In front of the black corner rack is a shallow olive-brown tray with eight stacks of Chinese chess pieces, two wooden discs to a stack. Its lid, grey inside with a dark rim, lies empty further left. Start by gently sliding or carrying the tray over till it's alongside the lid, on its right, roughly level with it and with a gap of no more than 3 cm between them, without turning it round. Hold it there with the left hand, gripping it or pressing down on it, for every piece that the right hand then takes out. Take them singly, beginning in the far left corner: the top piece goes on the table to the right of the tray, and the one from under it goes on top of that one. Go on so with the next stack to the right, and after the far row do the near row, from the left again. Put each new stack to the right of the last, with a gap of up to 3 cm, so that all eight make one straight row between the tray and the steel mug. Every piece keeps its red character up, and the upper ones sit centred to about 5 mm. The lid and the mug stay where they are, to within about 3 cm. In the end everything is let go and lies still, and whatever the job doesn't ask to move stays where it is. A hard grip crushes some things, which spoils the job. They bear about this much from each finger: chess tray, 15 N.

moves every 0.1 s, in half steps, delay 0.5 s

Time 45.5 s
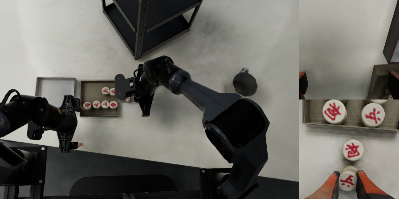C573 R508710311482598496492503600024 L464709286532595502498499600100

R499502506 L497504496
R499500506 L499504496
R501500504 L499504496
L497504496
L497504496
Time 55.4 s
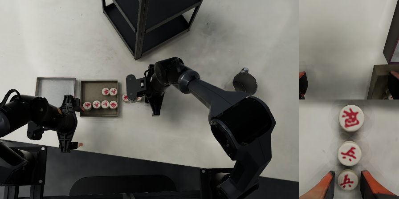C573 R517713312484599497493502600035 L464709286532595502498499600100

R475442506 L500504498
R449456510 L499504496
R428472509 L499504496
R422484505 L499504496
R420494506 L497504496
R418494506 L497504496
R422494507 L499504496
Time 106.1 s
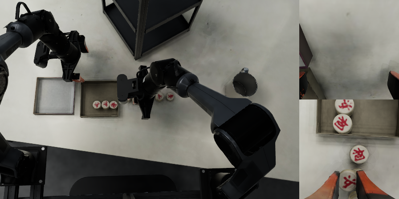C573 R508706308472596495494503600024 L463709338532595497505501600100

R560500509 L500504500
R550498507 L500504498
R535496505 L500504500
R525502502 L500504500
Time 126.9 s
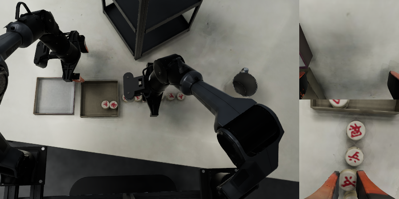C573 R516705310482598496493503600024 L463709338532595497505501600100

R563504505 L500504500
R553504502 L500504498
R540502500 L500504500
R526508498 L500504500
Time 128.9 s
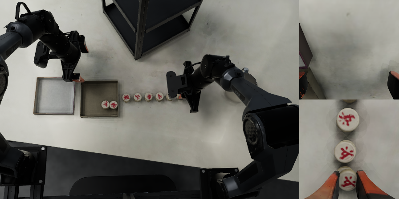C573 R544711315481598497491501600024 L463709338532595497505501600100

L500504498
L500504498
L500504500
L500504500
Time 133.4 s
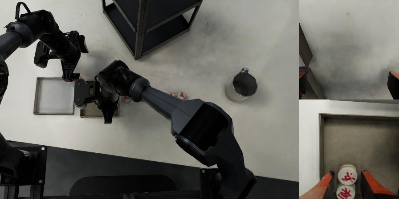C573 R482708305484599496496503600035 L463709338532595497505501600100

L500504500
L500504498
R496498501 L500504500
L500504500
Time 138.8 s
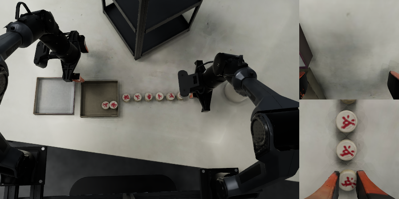C573 R554709315484599498492501600024 L463709338532595497505501600100

R501510494 L500504500
R499508492 L500504500
R499508492 L500504500
R499508492 L500504500
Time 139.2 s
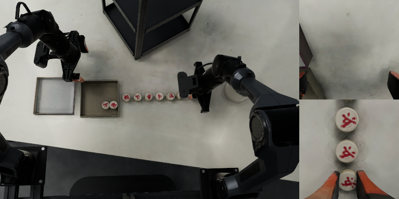C573 R554712315484599498492501600024 L463709338532595497505501600100

R501506494 L500504500
R501504496 L500504500
L500504500
L500504500
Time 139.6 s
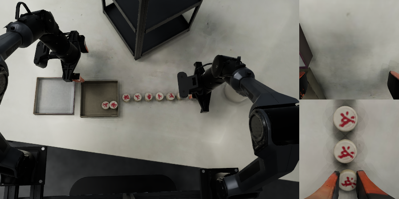C573 R554712316483599498492500600024 L463709338532595497505501600100

L500504500
L500504498
L500504500
R500500500500500500514 L500504500
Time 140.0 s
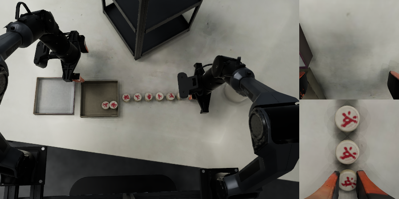C573 R554713315483598497493502600024 L463709338532595497505501600100

R500500500500500500513 L500504500
R500500500500500500508 L500504500
L500504500
L500504498
L500504500
R500480500 L500504500
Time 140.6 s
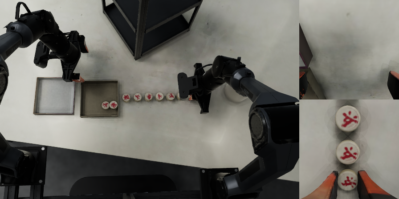C573 R554713315483598497493502600031 L463709338532595497505501600100

R500460500 L500504500
R488448498 L500504500
R476440500 L500504500
R451456497 L500504500
R428474492 L500504500
R416486490 L500504500
R441488497 L500504500
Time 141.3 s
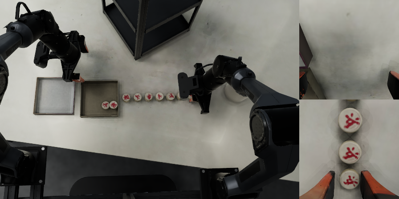C573 R553711314482598496493503600035 L463709338532595497505501600100

R439488499 L500504500
R431490500 L500504500
R417492498 L500504500
R439494501 L500504500
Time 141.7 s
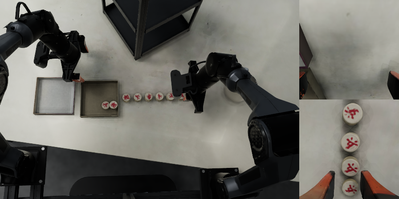C573 R545706313482598496493503600035 L463709338532595497505501600100

R437494501504502497500 L500504500
R429494500 L500504500
R415492496 L500504498
R439494499 L500504500
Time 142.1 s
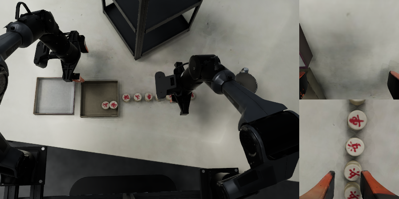C573 R536705311483598496493503600035 L463709338532595497505501600100

R439494499 L500504500
R431494498 L500504500
R417492496 L500504500
R439492495 L500504500
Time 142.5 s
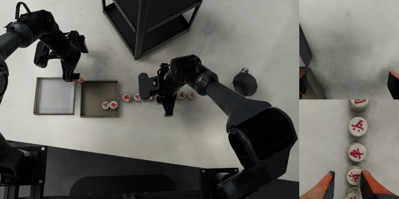C573 R525705310483599496494503600035 L463709338532595497505501600100

R438492493502502500500 L500504498
R432494492 L500504500
R418492490 L500504500
R438492493 L500504500
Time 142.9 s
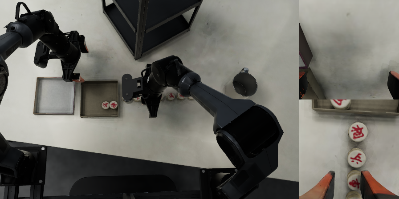C573 R512706309484599497494502600035 L463709338532595497505501600100

R438494493 L500504500
R439498495 L500504500
R432498494 L500504500
R438498493 L500504500
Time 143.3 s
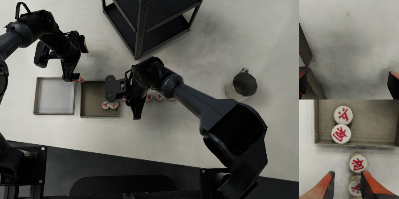C573 R501706308483599497495502600035 L463709338532595497505501600100

R461496494 L500504500
R475496498 L500504498
R480498499 L500504500
R484506500 L500504500
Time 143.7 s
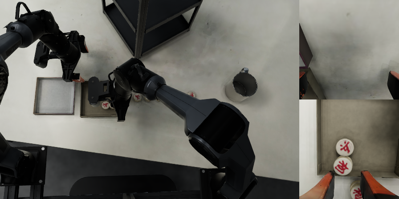C573 R490706306484599497495502600035 L463709338532595497505501600100

R490512501 L500504500
R494510503 L500504500
R494510503 L500504500
R494510503 L500504500
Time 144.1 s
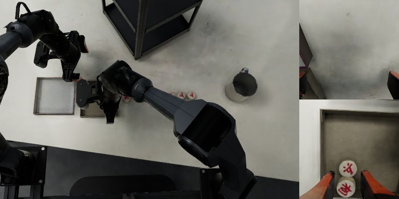C573 R483707305484599497495502600035 L463709338532595497505501600100

R494514503 L500504500
R494510503 L500504500
R494508501 L500504500
R494506501 L500504500
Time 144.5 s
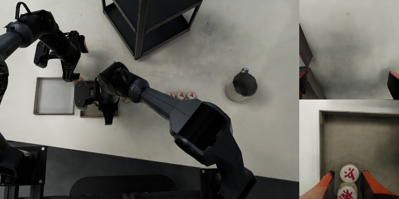C573 R483710304485599496495503600035 L463709338532595497505501600100

R496502501 L500504500
R496500501 L500504500
R496498501 L500504500
R496498501 L500504500
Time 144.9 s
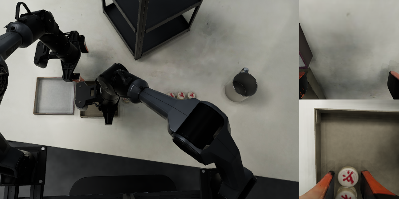C573 R483712305485599496496503600035 L463709338532595497505501600100

R496498501 L500504500
R496498501 L500504498
R496498501 L500504498
R496498501 L500504500
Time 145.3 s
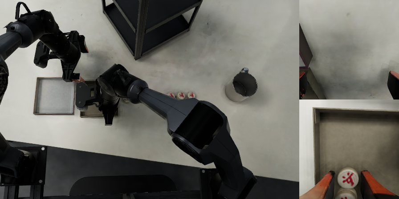C573 R483713305485599497496503600035 L463709338532595497505501600100

L500504500
L500504500
L500504498
L500504500
L500504500
R500498500500502500481 L500504500
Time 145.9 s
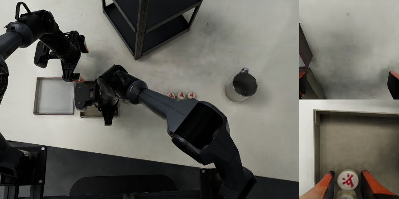C573 R482713305485599497495502600035 L463709338532595497505501600100

R500498500500502498481 L500504500
R500498500500500500490 L500504498
R500498500500500500493 L500504500
R500498500498500500493 L500504500
R500498500498500500493 L500504500
R498478500 L500504500
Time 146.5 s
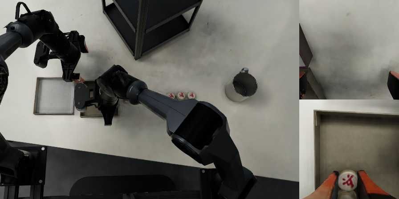C573 R482713305485599498495502600025 L463709338532595497505501600100

R494458503 L500504500
R496448503 L500504500
R498444502 L500504500
R508464503 L500504500
R521484505 L500504498
R550496511 L500504500
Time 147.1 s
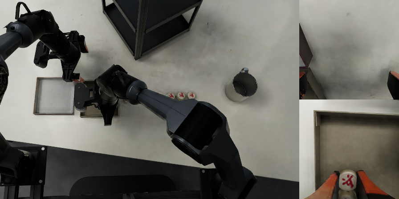C573 R482713305485599498495502600024 L463709338532595497505501600100

R574502511 L500504500
R577502515 L500504500
R575498517 L500504500
R577498515 L500504500
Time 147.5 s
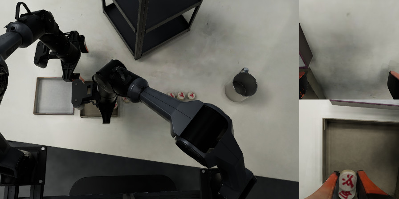C573 R481705304484599497495502600024 L463709338532595497505501600100

R571498514 L500504500
R573498514 L500504500
R575498513 L500504498
R570498512503498504490 L500504500
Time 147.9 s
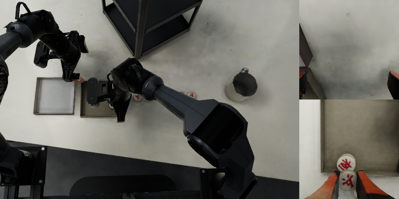C573 R493706306487599496495503600024 L463709338532595497505501600100

R573498514 L500504500
R575498513 L500504500
R570498512 L500504500
R574500511 L500504500
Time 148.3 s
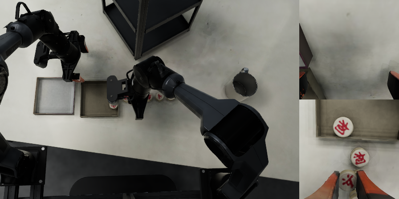C573 R506705308486599496495503600024 L463709338532595497505501600100

R577500513 L500504500
R572500512 L500504500
R574500511 L500504500
R576500511500498502490 L500504500
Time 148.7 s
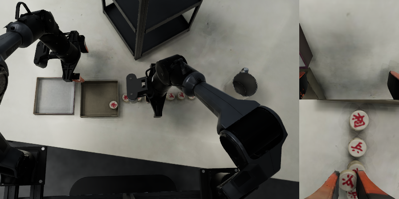C573 R519705310486599496494503600024 L463709338532595497505501600100

R572500510 L500504500
R570502508 L500504500
R566504506 L500504500
R557506504 L500504500
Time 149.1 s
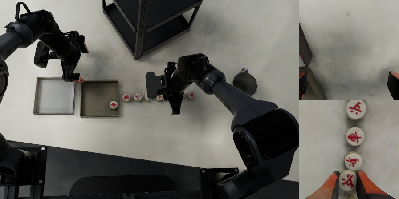C573 R532705311485599496494503600024 L463709338532595497505501600100

R547506503 L500504500
R532506499 L500504500
R522512497 L500504500
R516518496 L500504500
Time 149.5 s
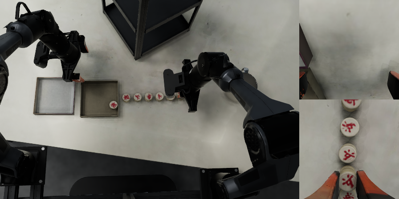C573 R544705314484599497493502600024 L463709338532595497505501600100

R512520498 L500504500
R508518499 L500504500
R504520497 L500504500
R501522496 L500504500
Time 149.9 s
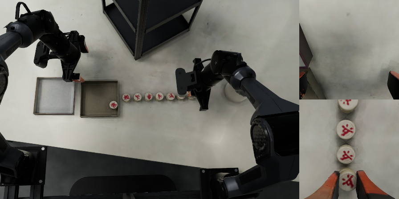C573 R552705315484599497493501600024 L463709338532595497505501600100

R501524496 L500504500
R499526496 L500504500
R500520498 L500504500
R499514496 L500504500
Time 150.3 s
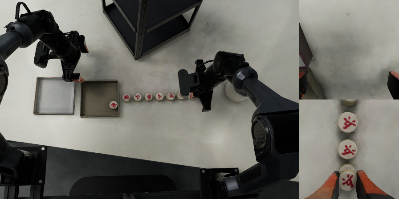C573 R554707315484599497492502600024 L463709338532595497505501600100

R499508496 L500504500
R499508496 L500504500
R499508496 L500504498
R499506496 L500504500
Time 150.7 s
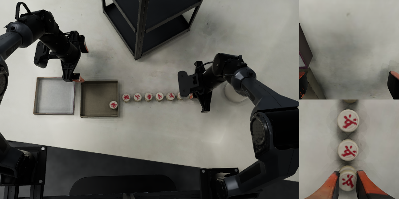C573 R554710315484599497492502600024 L463709338532595497505501600100

R501506496 L500504500
R502504498 L500504500
L500504500
L500504500
L500504500
